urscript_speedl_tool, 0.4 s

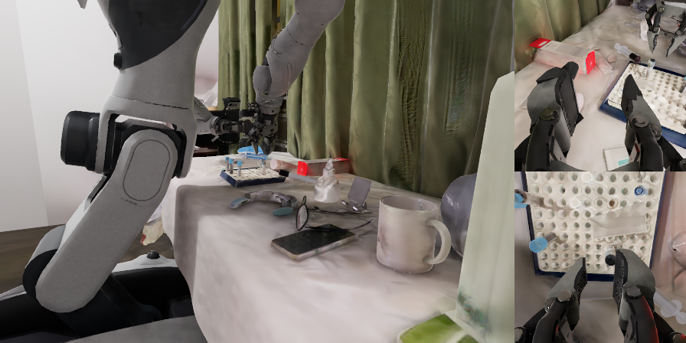R 10 157 1074, -15 93 34, 92 0 40, 25. L -45 93 1285, 75 0 -66, -66 -2 -75, 37. Camera 259, 0 21 98, 100 0 0

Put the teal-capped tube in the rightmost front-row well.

speedl(in_tool([-0.002, 0.003, -0.001, -0.01, 0.00, 0.01]), a=5) # right
rq_move(200) # right
speedl(in_tool([0.000, 0.000, 0.000, 0.00, 0.00, 0.00]), a=5) # left
rq_move(176) # left
